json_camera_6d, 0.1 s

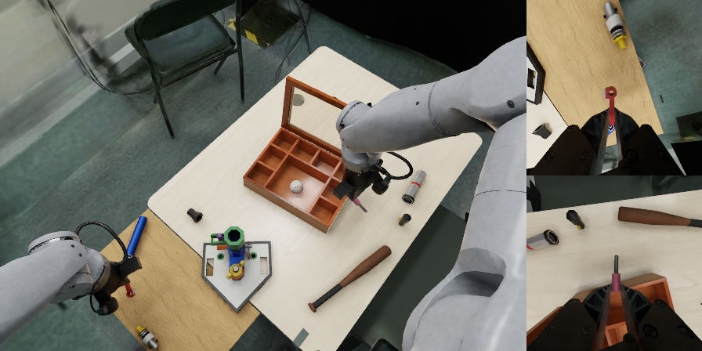R 224 53 897, 10 59 80, -76 57 -32, 11. L -313 235 819, 7 36 93, -90 43 -10, 6. Camera 902, 0 -47 -88
{"right": {"position": [0.224, 0.053, 0.897], "rotation": [0.646, 0.577, -0.501, -0.757, 0.567, -0.324], "gripper": 0.011}, "left": {"position": [-0.313, 0.235, 0.819], "rotation": [0.438, 0.827, -0.352, -0.896, 0.434, -0.097], "gripper": 0.006}}

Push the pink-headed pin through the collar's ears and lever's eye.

{"right": {"position": [0.205, 0.040, 0.892], "rotation": [0.586, 0.614, -0.529, -0.806, 0.510, -0.300], "gripper": 0.000}, "left": {"position": [-0.305, 0.234, 0.818], "rotation": [0.471, 0.825, -0.313, -0.875, 0.480, -0.053], "gripper": 0.000}}
